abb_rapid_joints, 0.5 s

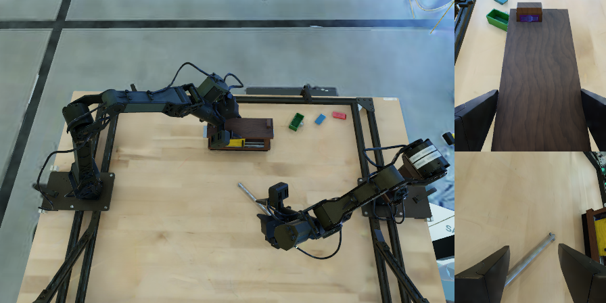R joints 28 101 44 2 44 -10, -56 -78 65, 44 68 -59, 75 9 66, 43. L joints 31 110 74 -13 20 23, 194 -2 112, 1 -71 -71, -100 0 -1, 70. Camera -311 15 1023, 42 1 -91, 2 -100 0
T_ROB_R: MoveAbsJ [27.8,101.1,44.5,2.2,43.6,-10.4], vmax, fine, tool0;
T_ROB_R: g_MoveTo 43.3;
T_ROB_L: MoveAbsJ [30.5,109.9,74.3,-13.2,19.9,22.9], vmax, fine, tool0;
T_ROB_L: g_MoveTo 69.9;

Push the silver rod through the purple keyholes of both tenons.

T_ROB_R: MoveAbsJ [38.1,100.3,53.5,-23.7,39.9,-43.2], vmax, fine, tool0;
T_ROB_R: g_MoveTo 44.5;
T_ROB_L: g_MoveTo 56.2;
